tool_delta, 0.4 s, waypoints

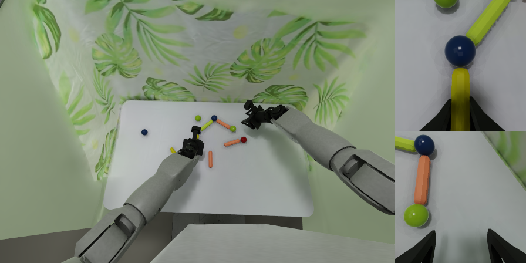R 243 918 461, -53 78 33, 53 0 85, 54. L -18 966 348, 14 79 60, 97 0 -23, 18. Base. Head 0 66. Camera 984, -1 92 39, 100 1 0

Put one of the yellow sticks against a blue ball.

R500500500500500500501 L500501500499500500492 B500500500 E500500
